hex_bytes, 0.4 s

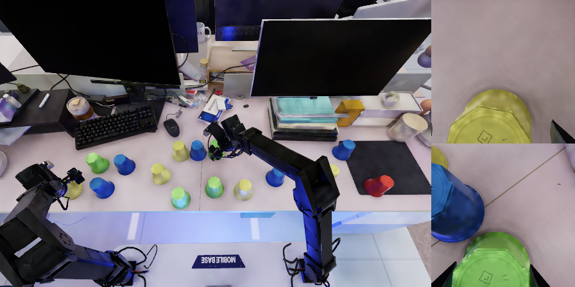R 2 742 447, -44 82 37, 64 0 77, 54. L -576 749 273, -41 82 40, 70 0 71, 87. Camera 805, 0 85 53, 100 0 0

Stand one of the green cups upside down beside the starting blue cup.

8007FA8048008008008CB800800800800800800000
